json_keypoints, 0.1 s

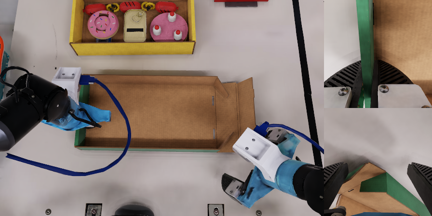R 181 -206 195, 26 26 -93, -76 65 -3, 95. L 269 167 170, 5 0 -100, -1 -100 0, 10. Camera 122 -29 834, 27 1 -96, 0 -100 -1
{"right": {"points": [149.9, -237.4, 306.5, 224.6, -243.9, 196.5, 137.3, -168.6, 193.2]}, "left": {"points": [262.1, 167.0, 290.2, 268.3, 152.3, 170.3, 268.7, 182.1, 170.4]}}

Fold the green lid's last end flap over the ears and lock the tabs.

{"right": {"points": [158.3, -209.0, 323.1, 232.4, -222.0, 213.2, 147.7, -143.5, 207.6]}, "left": {"points": [262.1, 167.0, 290.2, 268.4, 157.2, 170.3, 268.7, 177.2, 170.4]}}
